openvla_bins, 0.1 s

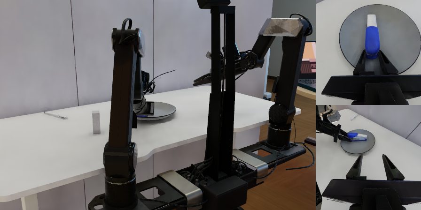R 160 -94 1269, -91 32 26, 17 -28 94, 57. L -64 37 1199, 5 34 94, 100 3 -6, 35. Camera 386, 0 -96 -28

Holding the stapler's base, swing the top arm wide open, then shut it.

128 128 128 128 128 128 150 133 129 128 128 106 121 0
